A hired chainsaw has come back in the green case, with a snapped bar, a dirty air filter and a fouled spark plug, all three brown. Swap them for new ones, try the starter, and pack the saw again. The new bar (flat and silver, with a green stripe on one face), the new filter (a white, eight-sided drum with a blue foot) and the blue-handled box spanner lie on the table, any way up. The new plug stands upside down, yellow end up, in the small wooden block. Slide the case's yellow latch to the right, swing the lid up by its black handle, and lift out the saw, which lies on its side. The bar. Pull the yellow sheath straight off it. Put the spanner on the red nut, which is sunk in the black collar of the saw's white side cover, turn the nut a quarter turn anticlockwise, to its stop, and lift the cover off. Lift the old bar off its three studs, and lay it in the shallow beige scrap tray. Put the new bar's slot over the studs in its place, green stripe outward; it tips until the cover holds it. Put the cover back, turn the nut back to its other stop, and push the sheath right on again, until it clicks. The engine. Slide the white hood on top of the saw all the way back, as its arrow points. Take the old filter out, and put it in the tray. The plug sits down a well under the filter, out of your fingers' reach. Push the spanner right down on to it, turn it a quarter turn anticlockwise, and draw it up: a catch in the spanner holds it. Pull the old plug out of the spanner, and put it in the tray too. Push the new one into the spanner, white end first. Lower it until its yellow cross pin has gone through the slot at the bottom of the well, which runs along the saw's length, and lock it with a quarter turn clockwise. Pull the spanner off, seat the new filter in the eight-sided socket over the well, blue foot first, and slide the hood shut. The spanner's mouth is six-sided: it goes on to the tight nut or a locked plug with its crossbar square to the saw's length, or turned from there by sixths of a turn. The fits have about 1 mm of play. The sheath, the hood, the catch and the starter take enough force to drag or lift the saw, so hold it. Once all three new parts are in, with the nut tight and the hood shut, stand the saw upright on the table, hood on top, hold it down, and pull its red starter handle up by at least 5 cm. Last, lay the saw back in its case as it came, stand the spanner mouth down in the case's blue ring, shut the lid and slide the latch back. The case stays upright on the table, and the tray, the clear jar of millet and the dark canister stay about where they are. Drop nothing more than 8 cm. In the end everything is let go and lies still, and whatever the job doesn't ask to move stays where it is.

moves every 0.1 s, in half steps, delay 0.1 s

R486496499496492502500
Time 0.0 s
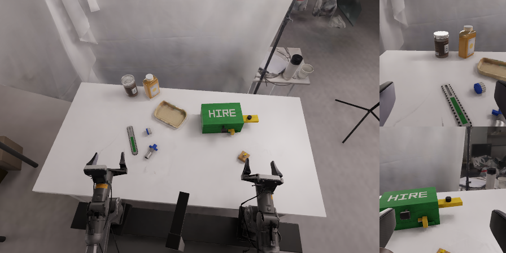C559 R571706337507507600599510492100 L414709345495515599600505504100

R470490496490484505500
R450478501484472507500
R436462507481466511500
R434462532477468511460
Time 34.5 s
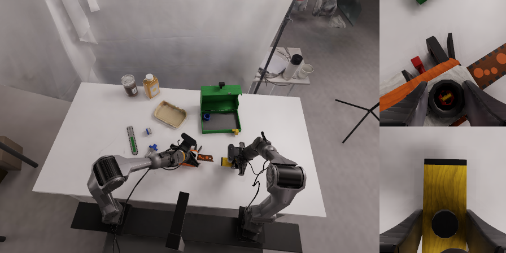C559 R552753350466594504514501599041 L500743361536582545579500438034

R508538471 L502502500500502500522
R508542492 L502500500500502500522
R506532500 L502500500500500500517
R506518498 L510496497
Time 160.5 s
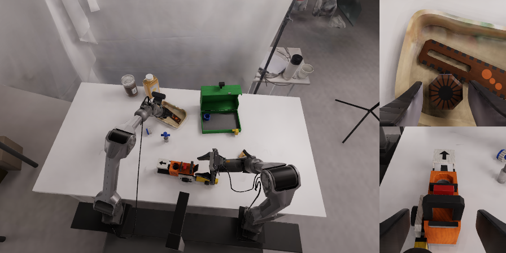C559 R506733341412545513514499599070 L459754429516587546595500467044

L508404427496540500500
L507424415494542500500
L505448412494544498500
L505460412496542498500
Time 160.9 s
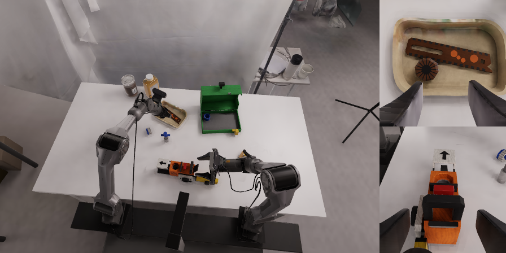C559 R506733341412545513514499599070 L462737417526588540583500445044

L502472436498530496500
L502476436500530496500
L504478428502534494500
L503484440500528496500
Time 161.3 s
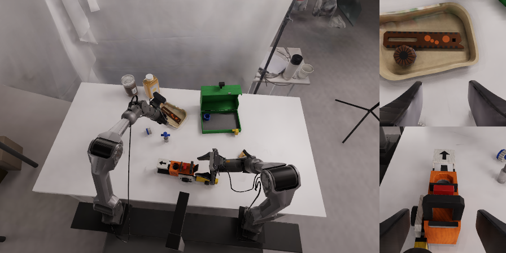C559 R506733341412545513514499599070 L463734407534587535573499432044

L503488438502526496500
L501494438502524494500
L499496438504526494500
L500494460504518496500
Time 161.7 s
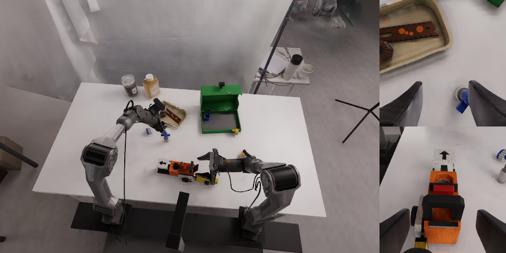C559 R506733341412545513514499599070 L464733396541586529561498420044

L498498470504512496500
L497504474504508496500
L495506474504508498500
L495504478504506498500
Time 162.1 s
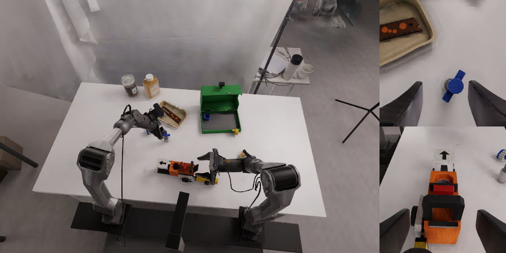C559 R506733341412545513514499599070 L464734390545585527553499415044

L495500482
L495498488502502496500
L496502494
L498506498
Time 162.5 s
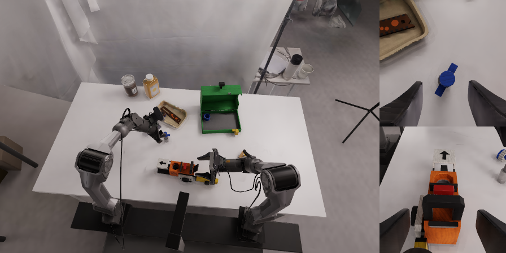C559 R506733341412545513514499599070 L464735387546585526550500413044

L498510498
L498508500
L498504500
hold
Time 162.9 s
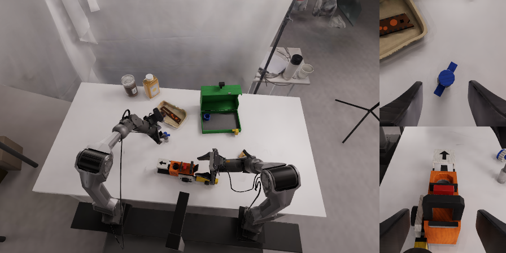C559 R506733341412545513514499599070 L464736387546584527550500413044

hold
hold
hold
hold
hold
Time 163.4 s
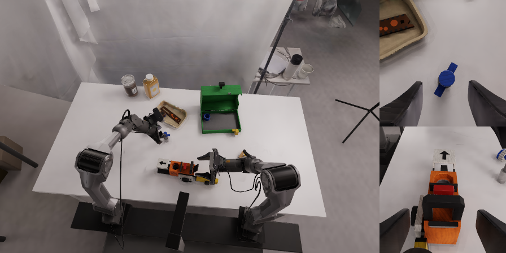C559 R506733341412545513514499599070 L464736387547584527550500414044

hold
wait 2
L512518501
L522534507500502500500
L527542511
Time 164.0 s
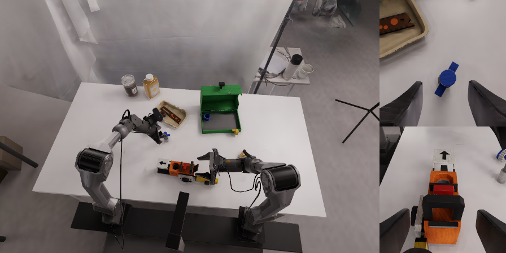C559 R506733341412545513514499599070 L464738387547584527551499414044

L531540510
L522524507
L514510505
L508500502
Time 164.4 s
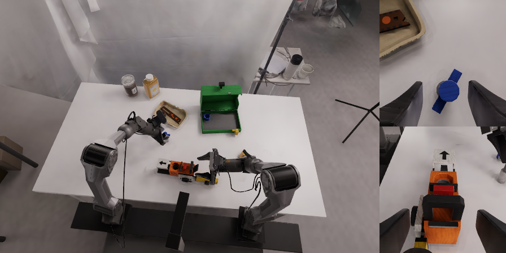C559 R506733341412545513514499599070 L467744388547584527551499414044

L506498502
L506498500
L506498500
L506498500502502502460
L504498500500502502460
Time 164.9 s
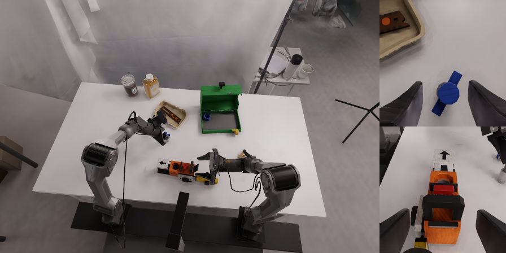C559 R506733341412545513514499599070 L467744389547584527551499414029

L502498500500500500472
L500498502500500500482
L498498502500500500482
L500498502500500500482
L502470500
L502440496500502500490
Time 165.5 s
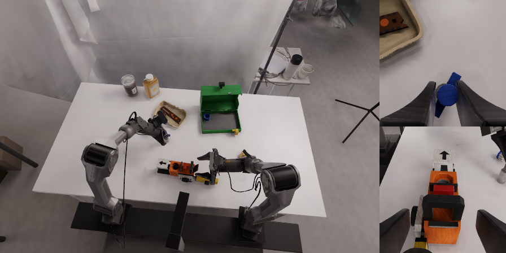C559 R506733341412545513514499599070 L468744389547584527551500414018

L524410471504518498490
L545392445506532494490
L558396423506544494490
L559404409504550496490
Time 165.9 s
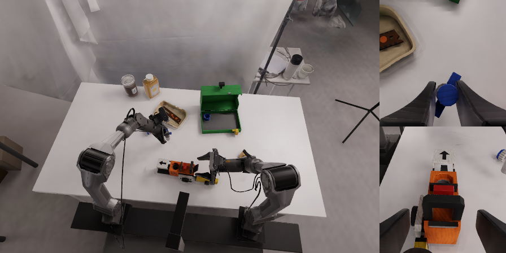C559 R506733341412545513514499599070 L472731384550583524542500409018

L547424407504546498490
L535440412504542500490
L526452418504538500490
L520462419502536502490
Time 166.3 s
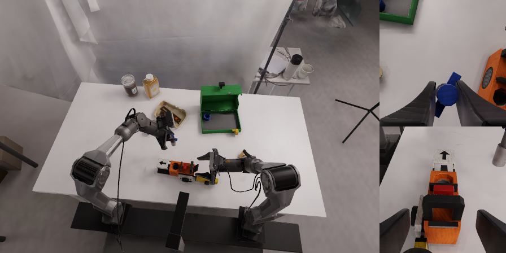C559 R506733341412545513514499599070 L480719368556582510517501401018

L515470413502536502490
L513476411500536502490
L505494414498532504490
L502508422498528506490
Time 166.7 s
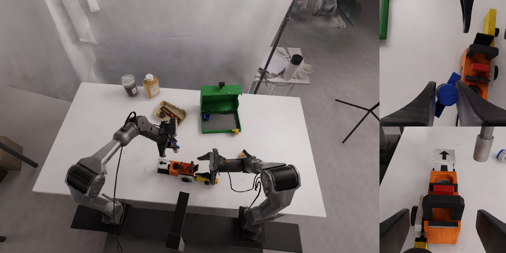C559 R506733341412545513514499599070 L483715356556583500498502400018

L498514432498524506490
L497514442498520504490
L496508462498514502490
L497512474498510500490
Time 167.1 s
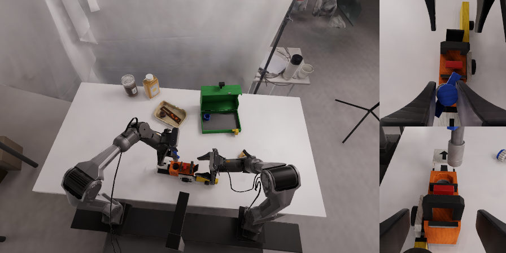C559 R506733341412545513514499599070 L483717347554584494489501401018

L497518482498506500490
L497520484
L501518488
L504510494
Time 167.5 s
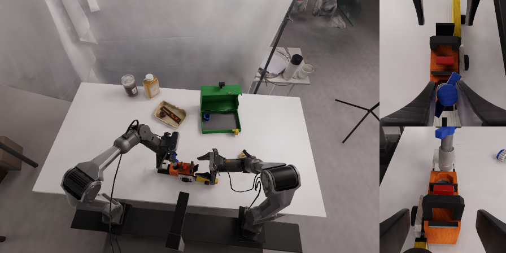C559 R506733341412545513514499599070 L482720345552585491485499401018

L506508496
L506512496
L504514496
L504512496
